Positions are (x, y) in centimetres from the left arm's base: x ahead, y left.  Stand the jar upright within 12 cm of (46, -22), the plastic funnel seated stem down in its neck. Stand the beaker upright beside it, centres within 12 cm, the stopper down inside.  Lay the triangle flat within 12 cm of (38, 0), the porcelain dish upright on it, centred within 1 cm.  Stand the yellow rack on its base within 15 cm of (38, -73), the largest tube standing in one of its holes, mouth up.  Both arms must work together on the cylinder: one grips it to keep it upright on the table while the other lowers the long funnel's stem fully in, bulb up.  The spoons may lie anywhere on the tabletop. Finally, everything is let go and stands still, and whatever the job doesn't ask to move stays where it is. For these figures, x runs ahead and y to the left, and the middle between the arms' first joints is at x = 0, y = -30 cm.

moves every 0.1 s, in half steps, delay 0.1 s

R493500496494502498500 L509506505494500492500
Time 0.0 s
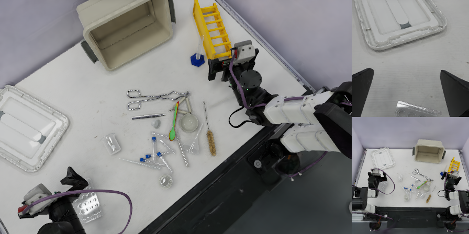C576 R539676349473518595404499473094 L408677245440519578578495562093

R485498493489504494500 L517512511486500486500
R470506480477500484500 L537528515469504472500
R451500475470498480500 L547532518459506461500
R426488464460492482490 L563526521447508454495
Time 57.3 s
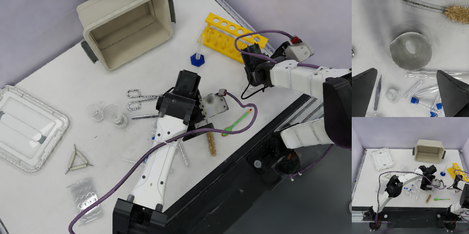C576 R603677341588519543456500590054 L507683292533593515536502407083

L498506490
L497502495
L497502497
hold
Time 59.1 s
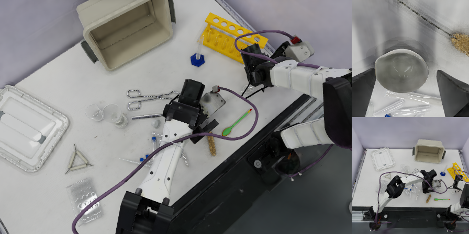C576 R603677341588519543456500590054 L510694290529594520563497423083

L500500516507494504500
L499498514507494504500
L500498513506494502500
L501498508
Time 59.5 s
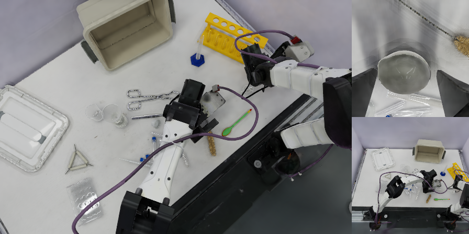C576 R603677341588519543456500590054 L510694291527594522565499424083

L502498504502498501495
L502500501500500500495
L500500500500500500490
L500500500500500500490
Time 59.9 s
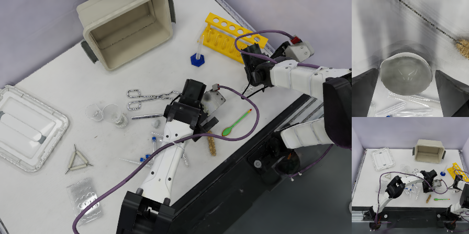C576 R603677341588519543456500590054 L510694292526594523566500425078

L500500500500500500490
L500500500500500500490
L500500500500500500490
L500500500500500500490
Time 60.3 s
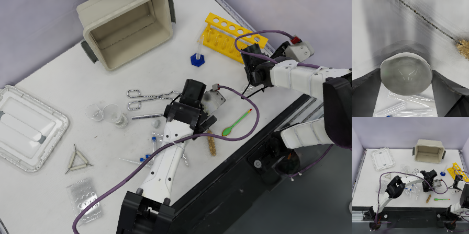C576 R603677341588519543456500590054 L510694292526594523566500425066

L500500500500500500490
L500500500500500500495
L500500500500500500495
R480502496494492508500 L489478494500502500495
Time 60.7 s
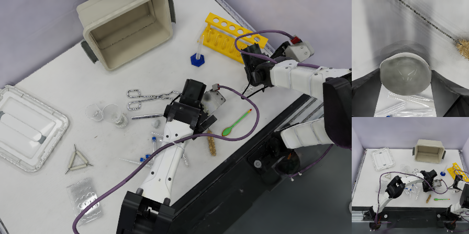C576 R603677341588519543456500590054 L510694292526594523566500425064

R459504490484482516500 L480458486499504502505
R427512468462468523500 L470432470496508502500
R400514451445456529500 L462406455495512503500
R371516430426446532495 L455388432492522504500
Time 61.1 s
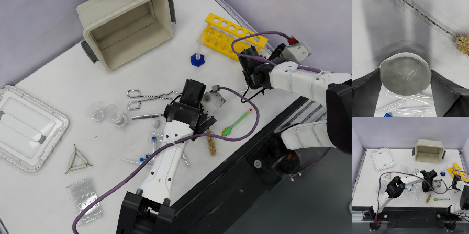C576 R597679339582528549447506585054 L509693289525595521565499424064

R355522411412440531495 L448380418490530502500
R344520400409438531491 L428388396488534495500
R339516393409440531494 L415406377484538492500
R338510392410444530491 L391426378486526486500
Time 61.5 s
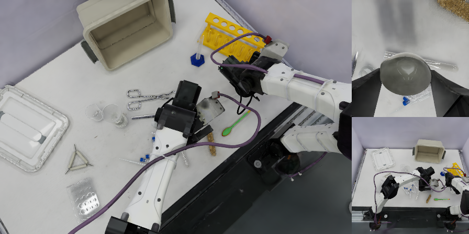C576 R573680330558558557421521558047 L502679280526596515556498417064

R336508390410446527494 L378434394491516480500
R338512389410446524491 L359448417499492479500
R339512384411446523494 L346456435503472481500
R341510384414446522491 L336476453503452487500
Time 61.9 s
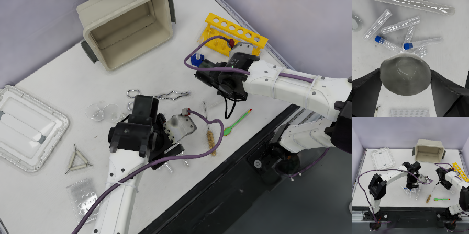C576 R544681315530587540405524519036 L477672264531594510558490419064

R339508384414446522494 L333490466503440490500
R339510387418448520500 L332500477504430495500
R340512389420448522500 L331502487507424501500
R354516397429452519500 L331494500512418507500
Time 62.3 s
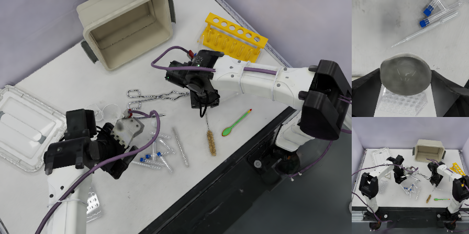C576 R522682303515598515402517491030 L452673259528594519579488440064

R366518405438458519500 L329494506514414514500
R392520429452468514500 L343500505513420516500
R410520449461478512500 L356506505513426516500
R444518467472488505500 L389516502508442512500
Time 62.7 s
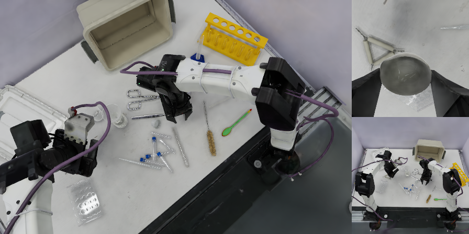C576 R500687292506599490405503468030 L425673259509594534598497481064

R469516474480492502500 L416522498505454507500
R487508479486496499500 L451522496502472501500
R491502480490496500500 L474520497500484500500
R490498481492496501500 L487514494498492499500
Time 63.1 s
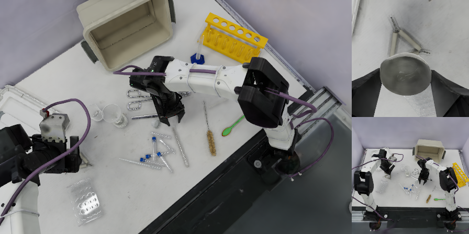C576 R498690291507599486406502466030 L417675259500593536600500498064

R491498482492496501500 L491510495
R491498482492498501500 L492506494
R491496482492498501500 L492506494
R492498485492498501500 L492504494
